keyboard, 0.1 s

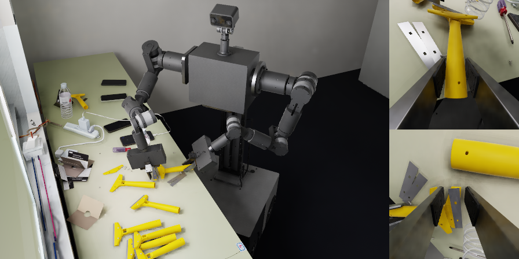R -186 1226 1418, 21 98 5, -98 21 -2, 29. L -40 1235 1491, -73 69 3, -20 -26 95, 27. Base. Camera 1258, 0 56 83, 100 0 0

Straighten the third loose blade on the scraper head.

R> f1 L> x12
